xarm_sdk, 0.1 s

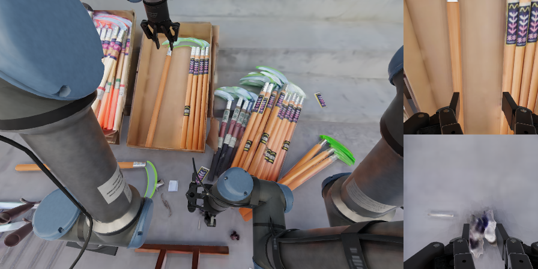R 106 23 15, -6 22 -97, 99 12 -4, 32. L 626 270 317, 9 0 -100, 0 -100 0, 50. Camera -22 16 738, 53 9 -84, 16 -99 0
right.set_servo_cartesian([105.8, 22.6, 15.3, -177.9, -12.9, 96.5])
right.set_gripper_position(307)
left.set_servo_cartesian([625.7, 270.2, 317.4, -180.0, -5.0, 0.2])
left.set_gripper_position(485)

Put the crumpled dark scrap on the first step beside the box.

right.set_servo_cartesian([107.5, 20.6, 54.5, -177.9, -13.0, 96.4])
right.set_gripper_position(1)
